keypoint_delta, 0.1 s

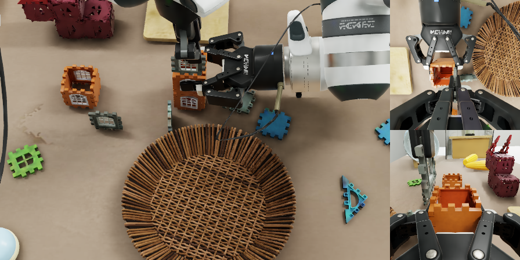R -15 789 575, -98 17 6, 6 1 100, 55. L -3 707 547, 12 99 -1, -6 0 -100, 6. Camera 867, 0 86 51, 100 0 0

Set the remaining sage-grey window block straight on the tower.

R500500500502500539497500461 L501504500500500507499500496
